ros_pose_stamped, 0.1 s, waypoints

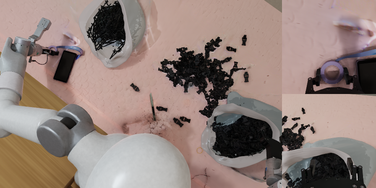R 461 -317 238, 77 24 -59, 27 -96 -3, 71. L 143 693 17, 32 12 -94, 36 -93 0, 51. Camera 110 56 1194, 14 12 -98, 66 -75 0
right_pose: {position: {x: 0.4609, y: -0.3171, z: 0.2378}, orientation: {x: -0.884, y: -0.114, z: -0.446, w: 0.076}}
right_gripper: {position: 0.0706}
left_pose: {position: {x: 0.1427, y: 0.6929, z: 0.0167}, orientation: {x: -0.968, y: -0.178, z: -0.172, w: 0.032}}
left_gripper: {position: 0.0510}

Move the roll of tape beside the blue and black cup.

left_pose: {position: {x: 0.1423, y: 0.6927, z: 0.0247}, orientation: {x: -0.969, y: -0.178, z: -0.168, w: 0.032}}
left_gripper: {position: 0.0104}
